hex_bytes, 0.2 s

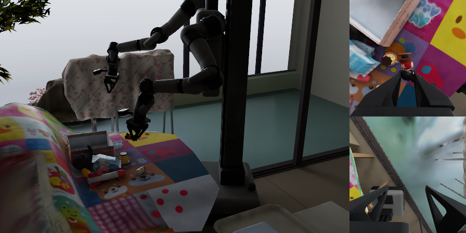R -378 668 2301, -15 99 1, 4 0 100, 89. L -178 721 1698, -19 97 14, 55 -1 83, 29. Base. Camera 822, 0 34 94, 100 0 0

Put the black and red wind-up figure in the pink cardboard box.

80080080080080080001E94C8008608047F071AD25800800800
